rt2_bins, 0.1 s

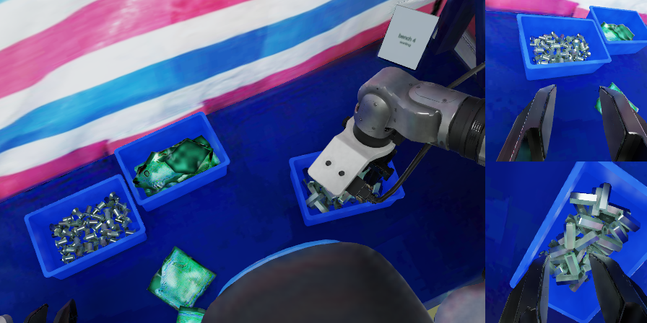R 242 -194 86, -18 12 -98, 91 40 -12, 30. L 215 220 128, 77 -40 -50, -24 -90 35, 34. Camera 57 49 768, 36 -15 -92, -38 -92 0

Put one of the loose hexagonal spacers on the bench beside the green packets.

0 128 128 128 128 128 128 164 128 128 128 128 128 128 148
